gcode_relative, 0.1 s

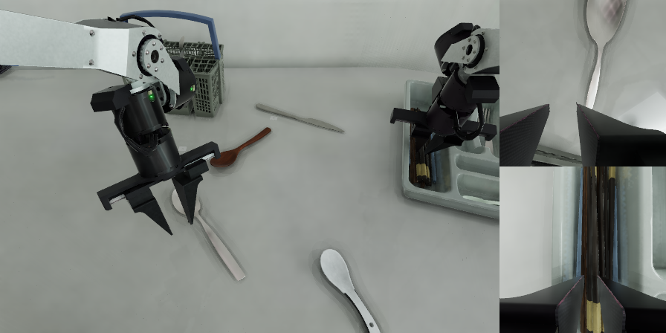R 490 -344 42, 25 -8 -97, -31 -95 0, 16. L 288 104 86, -31 -22 -93, 58 -81 0, 27. Camera 28 -1 467, 70 0 -72, 0 -100 0

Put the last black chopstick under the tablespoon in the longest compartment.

T1 G91 G1 X-3.0 Y0.0 Z20.9 A0.0 B-0.2 C0.0 S29.9
T2 G91 G1 X0.0 Y0.0 Z0.0 A0.0 B0.0 C0.0 S28.0
